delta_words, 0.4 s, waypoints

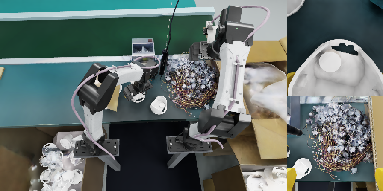R 248 544 489, -2 88 48, 100 1 3, 94. L -43 824 485, -16 97 19, 82 3 57, 93. Camera 865, -1 87 49, 100 1 0

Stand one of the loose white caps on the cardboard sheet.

R right 0 tipaway 0 open 1 L right 2 away 2 cw 1 tipright 1 close 18
